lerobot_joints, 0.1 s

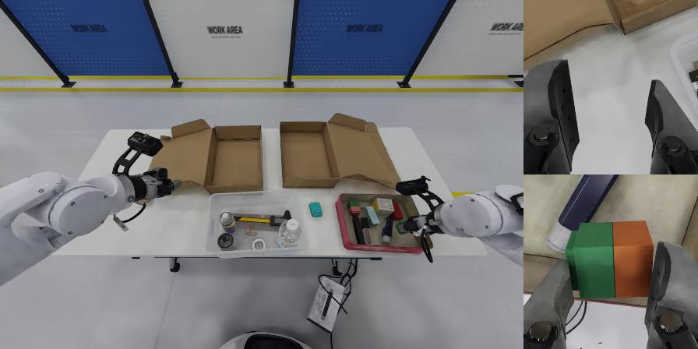R joints -18 -19 5 -95 -9 18 58, 435 -405 97, 25 -2 -97, 14 -99 6, 44. L joints 14 -19 -7 -107 7 14 -34, 520 281 221, 66 -25 -71, -36 -93 0, 40. Camera 214 24 682, 58 2 -82, 1 -100 -1
{"right_j1.pos": -18.5, "right_j2.pos": -19.3, "right_j3.pos": 4.6, "right_j4.pos": -94.5, "right_j5.pos": -8.8, "right_j6.pos": 18.0, "right_j7.pos": 57.8, "right_grip.pos": 36, "left_j1.pos": 14.4, "left_j2.pos": -19.0, "left_j3.pos": -7.2, "left_j4.pos": -106.6, "left_j5.pos": 7.2, "left_j6.pos": 14.1, "left_j7.pos": -34.1, "left_grip.pos": 33}

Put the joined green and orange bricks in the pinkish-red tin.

{"right_j1.pos": -20.8, "right_j2.pos": -19.6, "right_j3.pos": 3.5, "right_j4.pos": -90.8, "right_j5.pos": -8.6, "right_j6.pos": 15.5, "right_j7.pos": 54.5, "right_grip.pos": 31, "left_j1.pos": 14.4, "left_j2.pos": -19.0, "left_j3.pos": -7.2, "left_j4.pos": -106.6, "left_j5.pos": 7.2, "left_j6.pos": 14.1, "left_j7.pos": -34.1, "left_grip.pos": 34}
